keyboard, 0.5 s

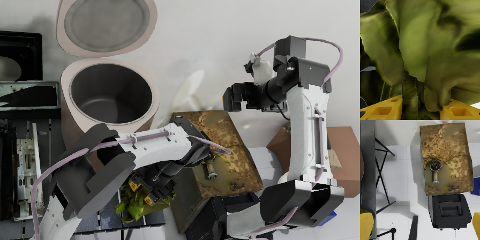R 344 595 604, -8 89 45, 98 -1 21, 94. L 122 798 426, -23 97 -3, 79 17 -59, 28. Camera 895, 21 74 64, 96 -27 0

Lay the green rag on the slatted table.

L> a5 f27 w3 z40
